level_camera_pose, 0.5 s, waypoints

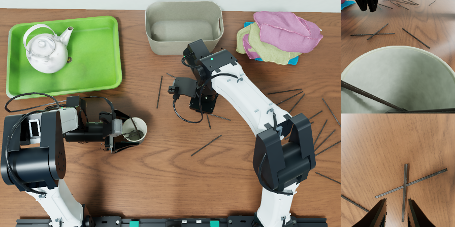R 118 818 311, -1 100 0, 28 0 96, 18. L -81 840 230, 97 23 7, 7 0 -100, 67. Camera 904, 3 94 33, 100 -3 0
R530705328499600500528500596018 L480710307597523507507500400067

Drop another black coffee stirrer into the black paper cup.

R533706328499600502529499596018 L480710307597523507507500400065
